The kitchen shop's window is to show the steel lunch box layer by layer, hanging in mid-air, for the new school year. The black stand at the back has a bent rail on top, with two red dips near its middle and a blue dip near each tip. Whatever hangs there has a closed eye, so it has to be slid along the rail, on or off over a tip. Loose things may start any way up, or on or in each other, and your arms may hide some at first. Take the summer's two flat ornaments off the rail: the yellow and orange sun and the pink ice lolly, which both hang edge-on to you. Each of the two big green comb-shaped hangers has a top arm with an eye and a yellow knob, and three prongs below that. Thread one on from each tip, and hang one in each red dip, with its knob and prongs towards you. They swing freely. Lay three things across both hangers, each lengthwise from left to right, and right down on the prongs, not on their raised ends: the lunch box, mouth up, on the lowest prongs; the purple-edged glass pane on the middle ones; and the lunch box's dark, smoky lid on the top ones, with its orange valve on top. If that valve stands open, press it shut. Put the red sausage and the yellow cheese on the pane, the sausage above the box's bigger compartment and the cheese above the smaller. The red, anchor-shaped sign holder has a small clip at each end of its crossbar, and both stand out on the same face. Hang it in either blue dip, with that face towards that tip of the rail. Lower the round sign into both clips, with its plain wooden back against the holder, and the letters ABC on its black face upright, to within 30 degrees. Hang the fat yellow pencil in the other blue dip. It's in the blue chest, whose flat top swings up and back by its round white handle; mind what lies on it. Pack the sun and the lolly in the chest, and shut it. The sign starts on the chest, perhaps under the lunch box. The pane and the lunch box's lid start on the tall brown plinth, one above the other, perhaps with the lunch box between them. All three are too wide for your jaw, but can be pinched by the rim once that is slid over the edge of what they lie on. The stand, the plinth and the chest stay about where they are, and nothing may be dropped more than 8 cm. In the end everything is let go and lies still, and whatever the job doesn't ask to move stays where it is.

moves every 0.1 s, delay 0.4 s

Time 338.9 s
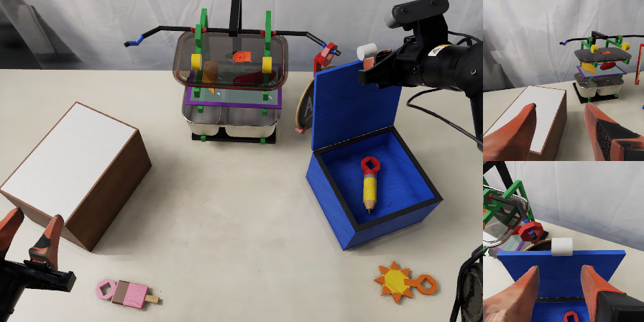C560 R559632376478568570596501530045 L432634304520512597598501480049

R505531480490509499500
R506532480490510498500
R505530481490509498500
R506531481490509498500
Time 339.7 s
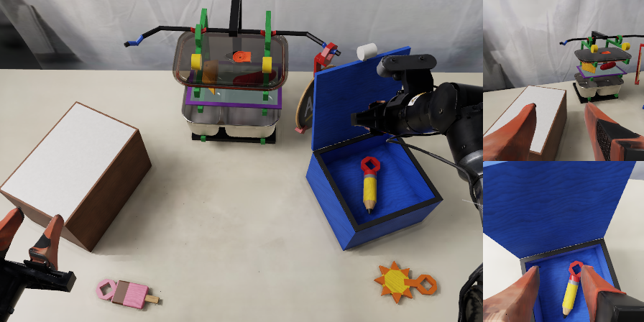C560 R563655362492585551600505508045 L432634304520512597598501480049

R506531480491509497500
R504521487494506498500
R503518490496505498500
R503516492496504498500
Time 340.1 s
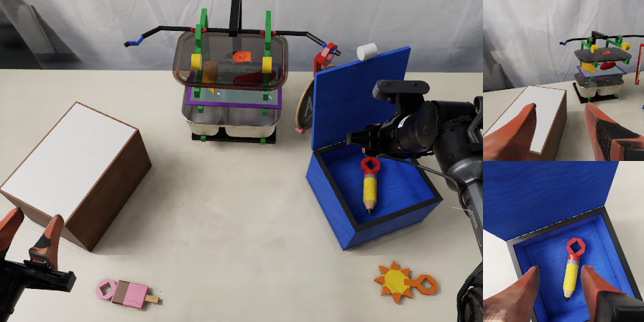C560 R564667355498592540600503497045 L432634304520512597598501480049

R503517492496504498500
R503516493496503498500
R502515494496502498500
R502514495497501498500
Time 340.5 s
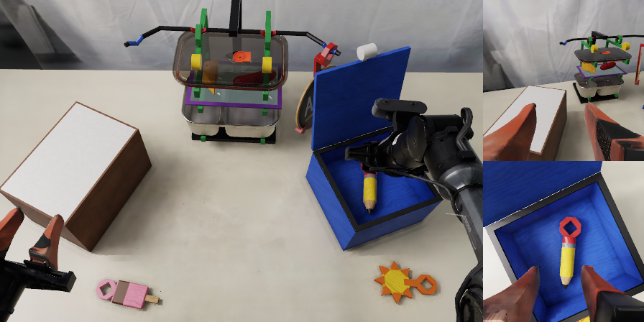C560 R566674349502595532599502488045 L432634304520512597598501480049

R502512496497501498500
R502512496497501498500
R501512496497501498500
R501511496497501499500
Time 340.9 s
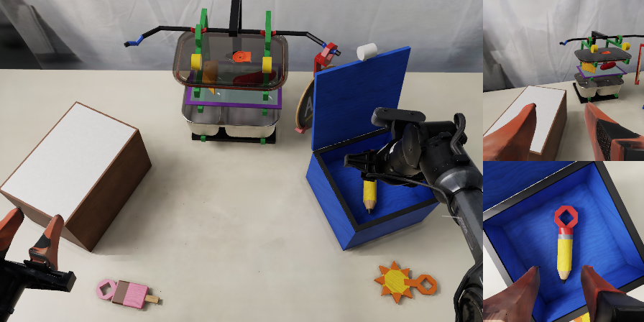C560 R567678347504596528599500484045 L432634304520512597598501480049

R501509498
R501507499
R501506500
R501505500
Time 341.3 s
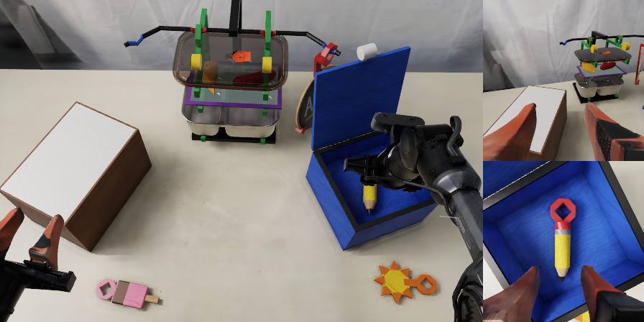C560 R567680345505597525598499482045 L432634304520512597598501480049

R501505500
R501505500
R501504500
R501502501
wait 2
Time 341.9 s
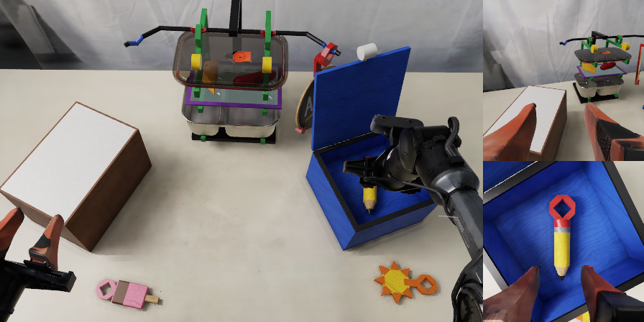C560 R567681344505597524598499482045 L432634304520512597598501480049

hold
hold
R500512503
R501523506500500501500
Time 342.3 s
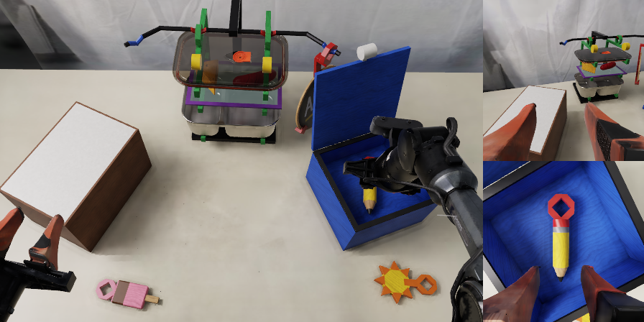C560 R567682344506597524598498482045 L432634304520512597598501480049

R501522505
R502522505
R502519505
R502519505
R502517504
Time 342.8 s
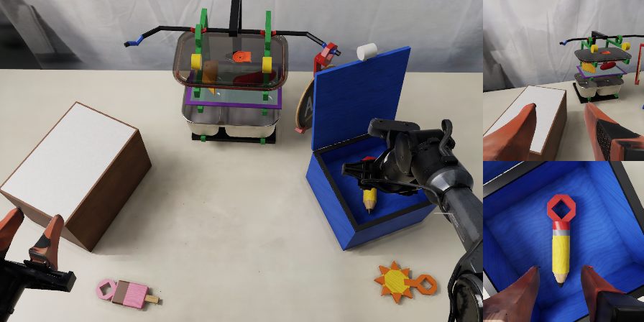C560 R568688346506597523598498482045 L432634304520512597598501480049

R502511503
R502508502
R502508502
R502509502
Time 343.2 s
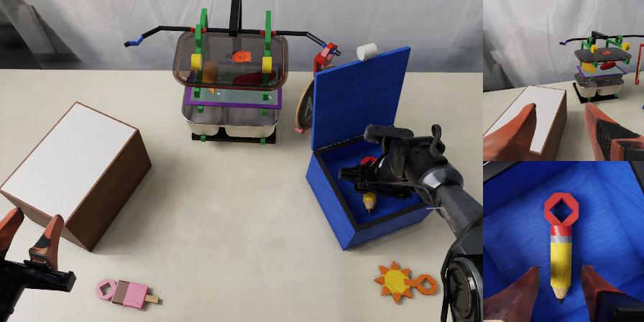C560 R568693347506597523598498482045 L432634304520512597598501480049

R502509502
R502509501
R501507501
R501504500
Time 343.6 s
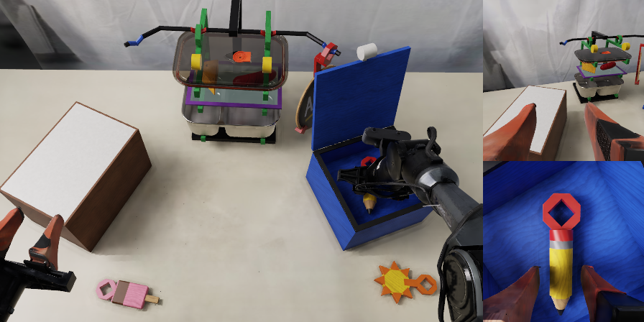C560 R568696348506597524598498482045 L432634304520512597598501480049

R501502500
R501500499500500501465
R500500499500500500465
R500500499500500500479
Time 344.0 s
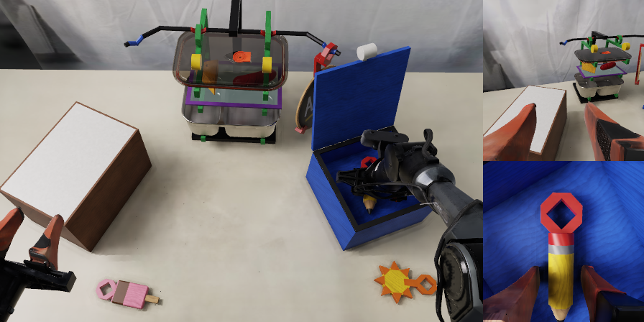C560 R568699349506597524598499482045 L432634304520512597598501480049

R500500499500500500488
R500500499500500500488
R500500499500500500488
hold
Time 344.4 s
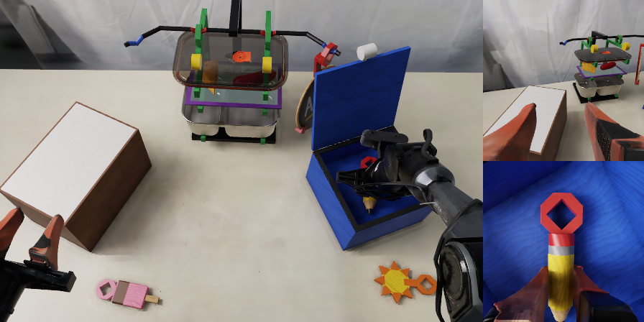C560 R568699349506597524598498482024 L432634304520512597598501480049

hold
R500485500501500501490 L509501506502504495494
R501470501502501501490 L518503512504507490494
R501467502 L520504513504507489500
R500461504 L526504515503510486500
R500459503 L532503516503512483500
R500456501 L538501515503514481500
R500455500 L539499513503515480500
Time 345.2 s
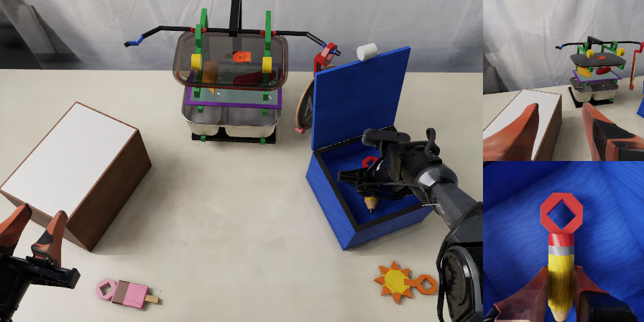C560 R568696348506597524598499482024 L435633306524508597597496476044

R488460494503494503490 L537497508502514482500
R476466488505489505490 L534496505501514483500
R472474487505487506490 L527497502501511487500
R467477484506486507490 L527497499501512488500
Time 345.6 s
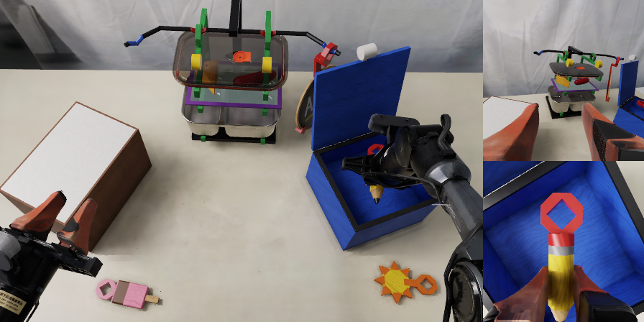C560 R568685349506597525598499481024 L445634311537500593591482464044

R465477482506484507490 L529497497501514488500
R469478485506486506490 L526498496500513490500
R468476486507486507490 L528497494500514489500
R466475484508485508490 L529497492501514489500
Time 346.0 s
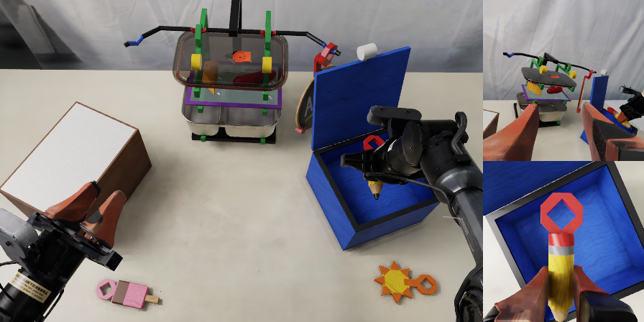C560 R562675346499596529600504491024 L456633314548490587581467452044

R471479486507486506490 L525498492501512491500
R470477486508486507490 L524497491500513490500
R467475486509485507490 L525495490499514489500
R471476488509487507490 L522496490499512490500
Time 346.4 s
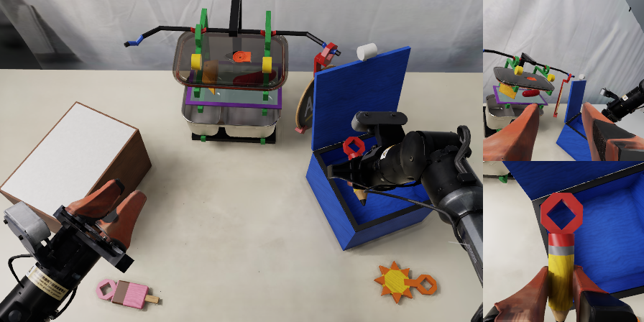C560 R552669341487593534599512506024 L465631313558483580569458441044

R470474488510486507490 L523496488500513490500
R467473486511485508490 L524494487500514489500
R472476489509487507490 L519495490499512490500
R470474488510486507490 L518494489499513490500
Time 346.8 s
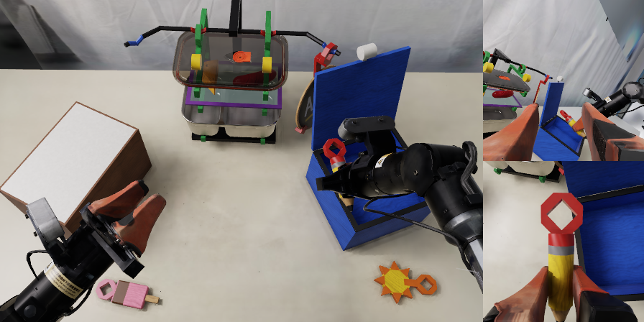C560 R543663335475589538596518522024 L473629311566475571555451432044

R468473486511485508490 L519493489500515489500
R473476488510487507490 L517494490500513491500
R471474487510487508490 L510495493500508494500
R468472486511485508490 L504497497501503498500
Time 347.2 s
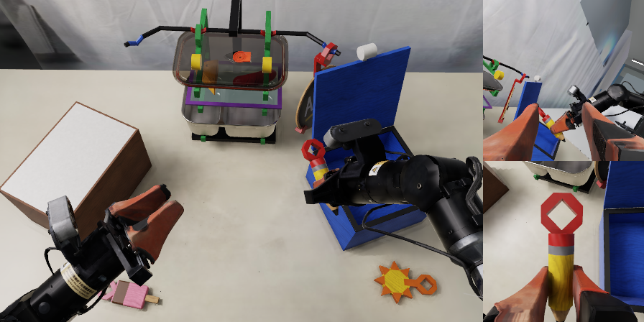C560 R534657331463583541590522537024 L480627309571467562540446426044

R474475488510488507490 L502498497
R471474486511487508490 L502499498
R468472484512486509490 L502500498
R474475488510488508490 L502500498
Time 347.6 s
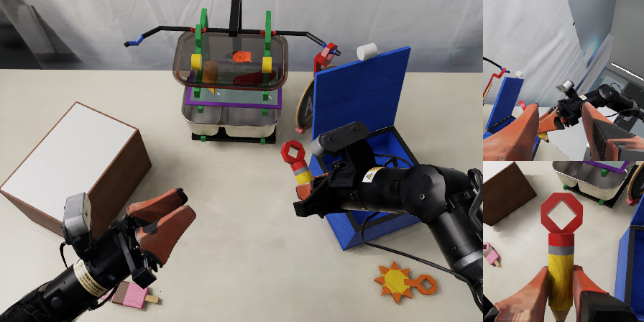C560 R525651326451577541582525552024 L484626307575462554527442423044

R472473486511487508490 L502499498
R470471484511486509490 L501500499
R474474487510488508490
R473473486511488508490
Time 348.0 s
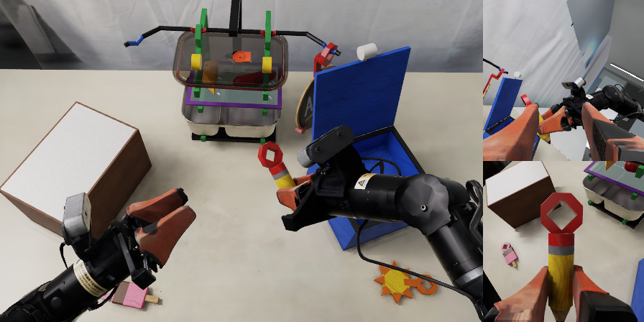C560 R516644321439568540571525565024 L485626307575462554526443422044

R473472486511488508490
R474471486511489509490
R482476490508492507490
R484477492508493506490
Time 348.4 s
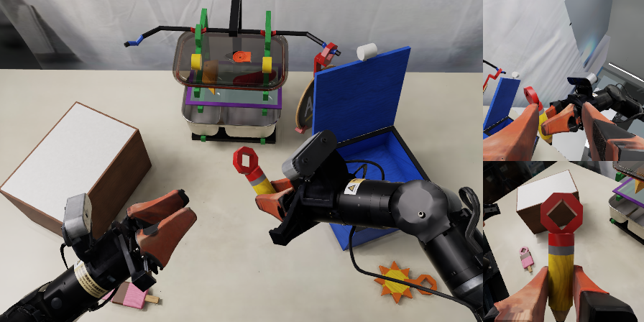C560 R508639317429560537560524576024 L485625306576461553525443422044

R485478493507494506490
R485478493507494506490
R487479493506494505490
R488481494506495505490
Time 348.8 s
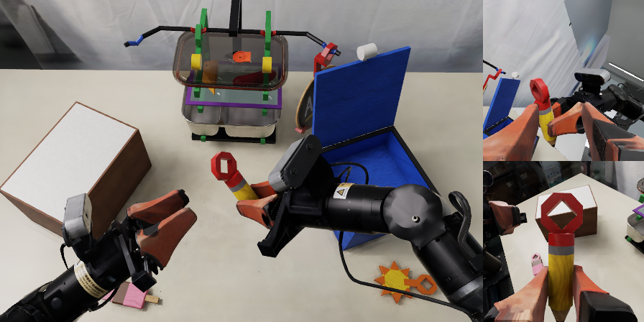C560 R501635313422553533550522584024 L485625306576461553526443422044

R489482495506496504490
R490484496505496504490
R490484496505496504490
R490484496504496504490
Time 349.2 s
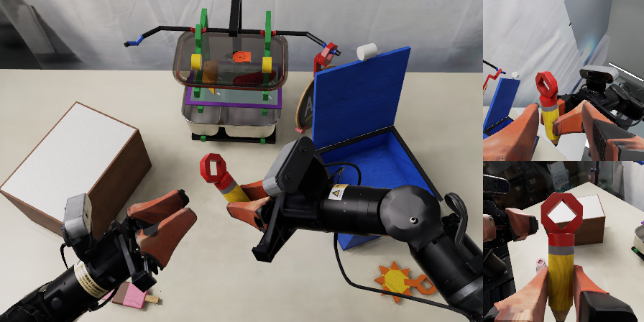C560 R497631310418548531544519588024 L485625306576461553526443422044

R492486498503497504490
R495488499503498503490
R496490500502499502490
R496491500
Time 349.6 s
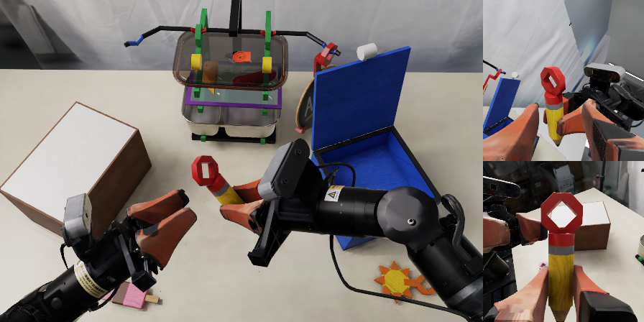C560 R495629309416546530541518589024 L485625306576461553526443422044

R496491500
R497491500
R498493500
R498496501
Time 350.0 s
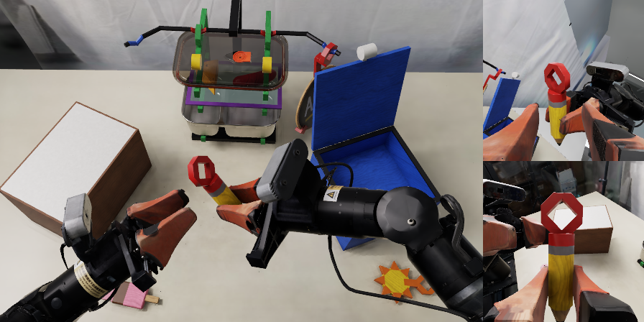C560 R494628309415544529540517590024 L485625306576461553526443422044

R499498500
hold
hold
hold
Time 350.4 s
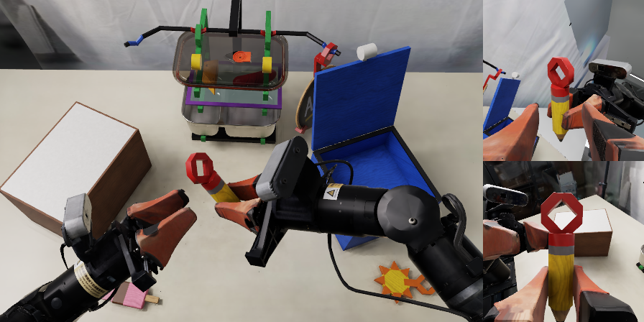C560 R494626309415543529539516591024 L485625306576461553526443422044

L507497504501501500500
L513494507502502500500
L516491511503502500500
L515489512
L510491507
L510494506
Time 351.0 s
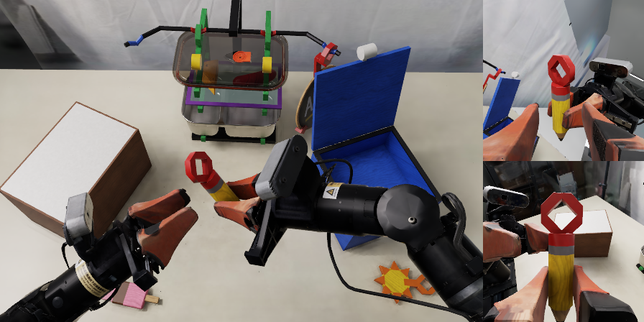C560 R494626309414543529539516591024 L486625307576461552525443422044

L510497506500500501500
L508498506
L507497506
L507497506
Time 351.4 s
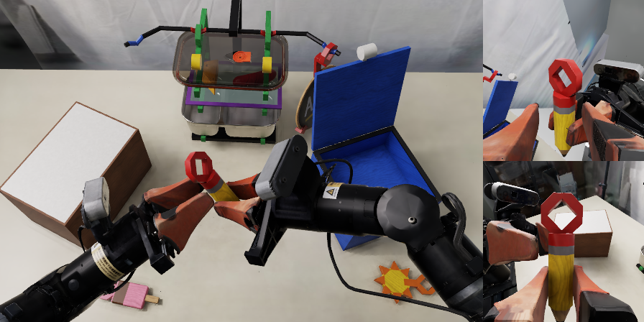C560 R494626309415543529539516591024 L491624311577461551524444421044

L508497506
L506497505
L504499504
L502499502
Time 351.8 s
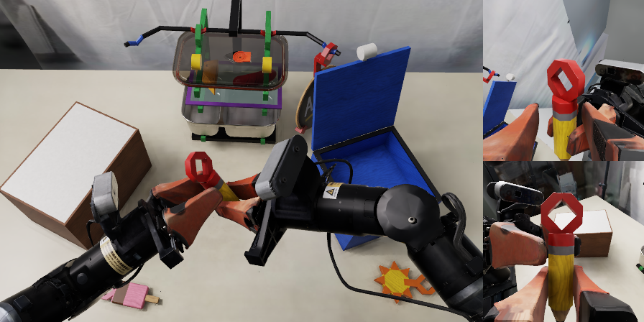C560 R494626309414543529539516591024 L493623312577461551524444421044

L501498500500500500467
L501497498500501500467
L501497498500501500481
L499498500500500500488
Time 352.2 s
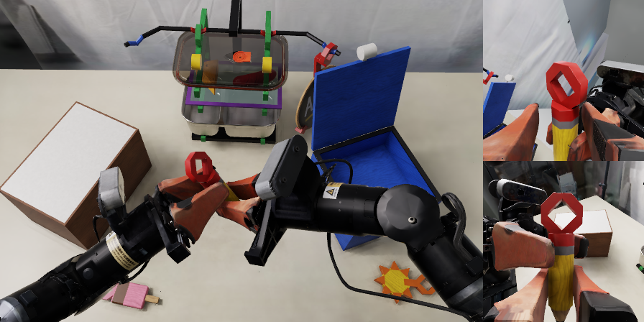C560 R494626309414543529539516591024 L495622313577461551524444421044

L499498500500500500488
L500498500500500500488
hold
hold
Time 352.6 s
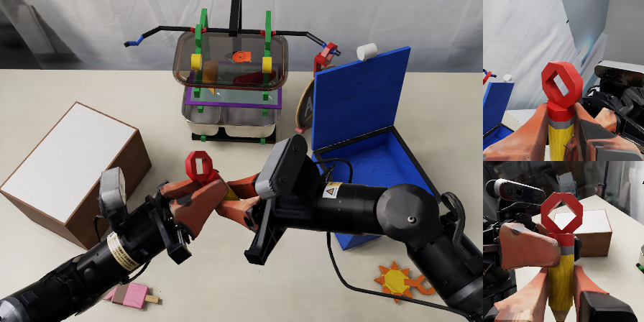C560 R494626309415543530539516590024 L495622313577461550523444420024

hold
R500500499500499500521
R500500499500499500521
R500500500500500500514
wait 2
R501500502
R501500502
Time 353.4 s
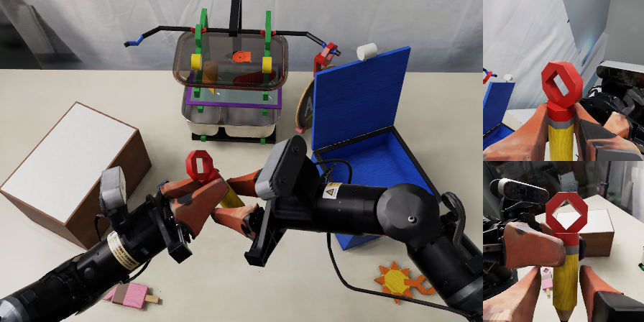C560 R493626308414543528538517591043 L496622313577461551524444421024

R511494497
R522488492502500500500
R526485489
R525487488
R521491489 L491504512501494503490
R519492491 L483509524501488506490
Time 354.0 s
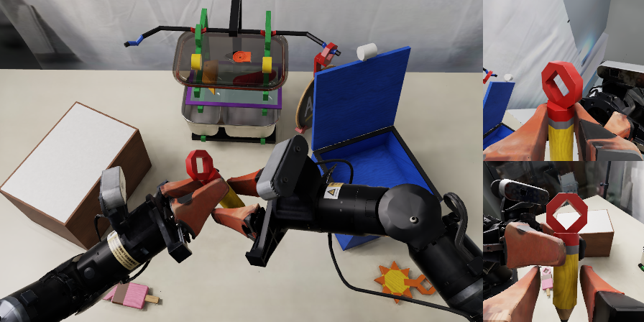C560 R496624308414542530539516591043 L496622313577461550524444421024

R515494493 L482510526502487506490
R515501496497504500515 L480513530501485508490
R517508499493510500515 L477515534501483508490
R516511500491512500507 L479516532499485508490
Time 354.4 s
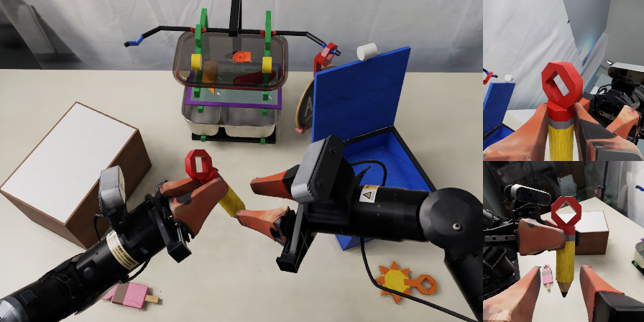C560 R503621305414542530539516591043 L495622314576462552526445421024

R519516503489514499500 L478517535499484508490
R521518505489516499500 L477519538498484509490
R520517505490515499500 L479517535498485508490
R521518506490515499500 L477517536498485509490
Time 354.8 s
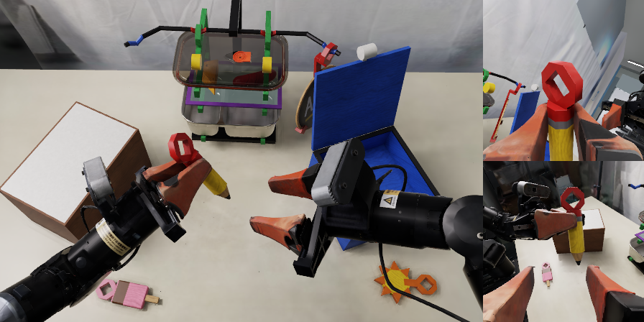C560 R508620304416543533545520587057 L487624324569465563544451425024

R522519506490516499500 L476517538498484509490
R521519506491515499500 L476517537498485509490
R521519505491515499500 L475517538498485509490
R521519505491516499500 L474518539498485509490
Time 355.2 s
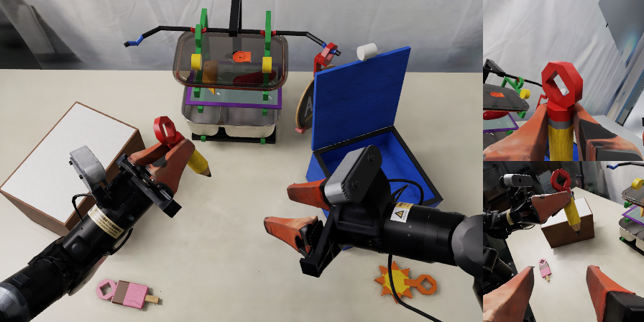C560 R513624306421547540556528578057 L481627332563470572557454432024

R521519505491516499500 L474518538498485509490
R522519505491516500500 L473518538497485509490
R523520505491516500500 L472518539497485509490
R523520505491515499500 L471518540497485510490
